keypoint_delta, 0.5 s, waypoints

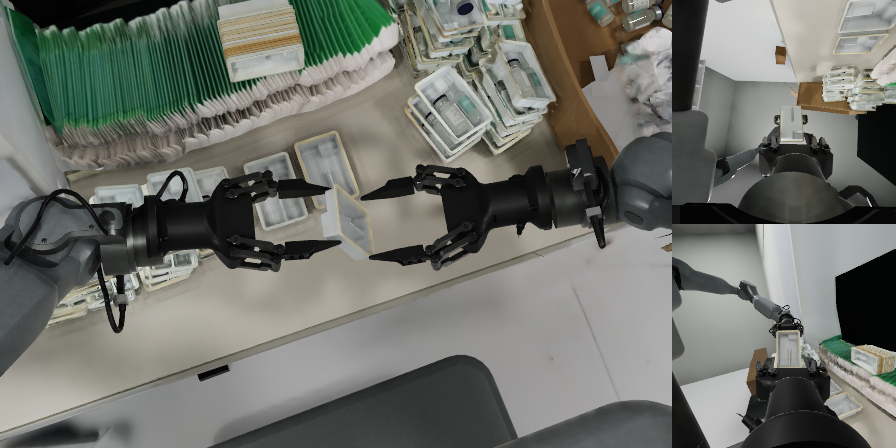R 41 1115 294, -98 15 -14, -12 16 98, 71. L -9 1075 294, 99 12 10, -12 14 98, 60. Camera 1336, 0 97 26, 100 0 0

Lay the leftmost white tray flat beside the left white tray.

R487501499500502504500500492 L500500500501500495500501504
